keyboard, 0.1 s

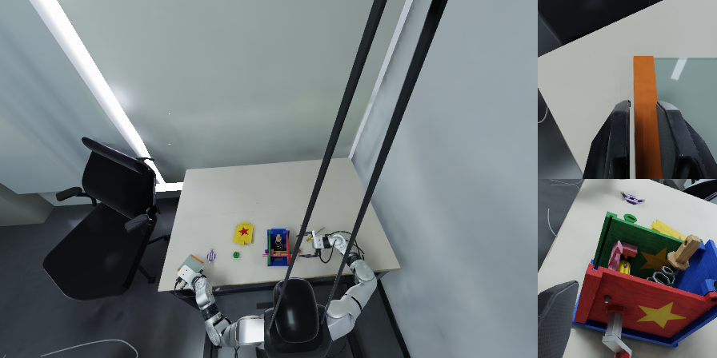R 125 948 402, -96 29 2, -9 -34 94, 79. L -411 1042 311, -75 51 43, 51 1 86, 13. Camera 1094, -1 76 65, 100 2 0

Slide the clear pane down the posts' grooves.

R> x1 L> x13
